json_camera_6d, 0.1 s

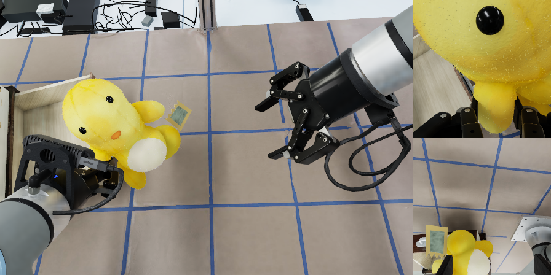R 98 -8 448, -59 43 68, 15 89 -43, 88. L -209 45 510, 5 -29 96, 96 29 3, 39. Camera 784, -5 -42 -91
{"right": {"position": [0.098, -0.008, 0.448], "rotation": [0.792, 0.156, 0.590, 0.145, 0.891, -0.430], "gripper": 0.088}, "left": {"position": [-0.209, 0.045, 0.510], "rotation": [0.284, -0.914, -0.291, 0.957, 0.287, 0.033], "gripper": 0.039}}

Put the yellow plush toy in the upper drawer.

{"right": {"position": [0.102, -0.009, 0.447], "rotation": [0.793, 0.157, 0.588, 0.141, 0.892, -0.428], "gripper": 0.088}, "left": {"position": [-0.264, 0.019, 0.522], "rotation": [-0.008, -0.980, -0.198, 0.978, -0.048, 0.201], "gripper": 0.000}}
